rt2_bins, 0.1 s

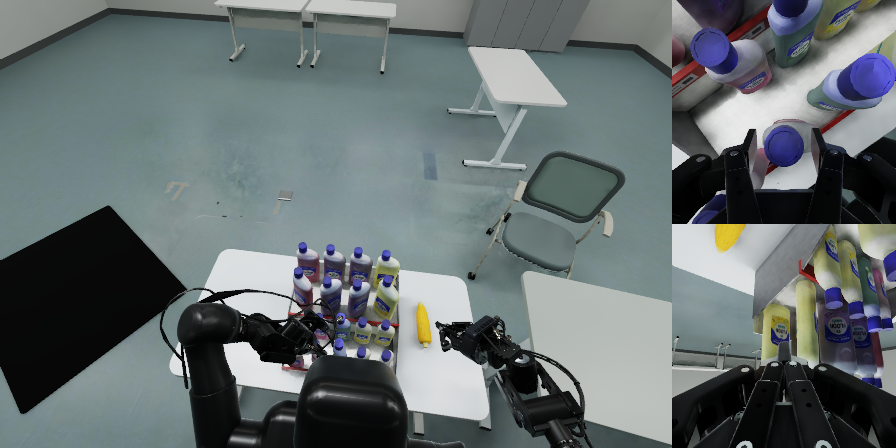R 364 -301 309, 63 47 -62, -60 80 0, 0. L 311 82 182, 28 -20 -94, -60 -80 0, 49. Camera -42 8 1223, 65 4 -76, 9 -100 3

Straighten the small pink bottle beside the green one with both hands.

0 125 137 128 128 127 136 255 127 129 132 128 127 121 98
